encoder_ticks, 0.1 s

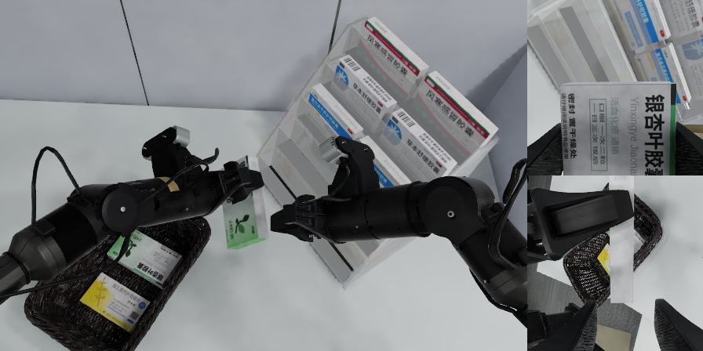R joints 27 74 -68 35 59 6, 244 -64 320, 21 69 -70, 24 -73 -64, 40. L joints -37 85 -62 -37 23 -15, 321 6 277, 47 -66 -59, -5 -69 73, 66. Camera -20 -7 897, 50 -3 -86, 1 -100 4
2350,2888,1272,2449,2715,2116,40,1623,3017,1339,1621,2310,1874,66

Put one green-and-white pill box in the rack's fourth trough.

2350,2900,1270,2461,2713,2110,41,1626,3016,1328,1594,2308,1898,62
